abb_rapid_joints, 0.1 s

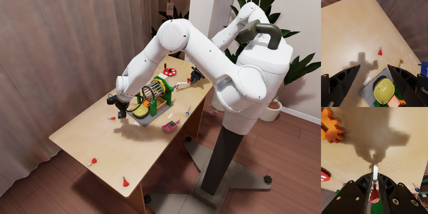R joints 26 -33 -80 -92 -108 4 -23, 394 -300 43, 25 41 -88, -86 50 0, 10. L joints -31 -91 105 -86 131 19 -3, 543 280 129, 41 0 -91, 69 -65 31, 74. Camera -54 745 856, 41 -59 -69, -82 -57 0
T_ROB_R: MoveAbsJ [26.1,-32.9,-80.3,-92.3,-108.0,3.6,-23.2], vmax, fine, tool0;
T_ROB_R: g_MoveTo 9.7;
T_ROB_L: MoveAbsJ [-30.7,-91.1,105.4,-86.5,131.2,18.6,-3.2], vmax, fine, tool0;
T_ROB_L: g_MoveTo 74.0;

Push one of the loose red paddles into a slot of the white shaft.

T_ROB_R: g_MoveTo 0.0;
T_ROB_L: MoveAbsJ [-25.9,-93.3,105.1,-80.2,131.7,17.7,0.2], vmax, fine, tool0;
T_ROB_L: g_MoveTo 75.1;
